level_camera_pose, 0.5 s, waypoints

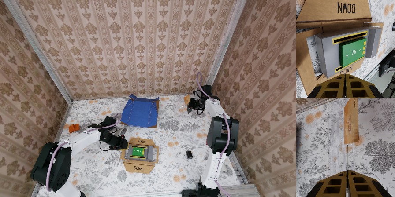R 293 765 623, -22 82 53, 95 30 -7, 1. L -138 806 342, 64 77 -7, 76 -64 -8, 0. Camera 896, -1 74 67, 100 1 0
R573691406478582553595530493001 L466702335564577493576436492000

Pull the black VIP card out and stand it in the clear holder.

R573693406478583551595530494000
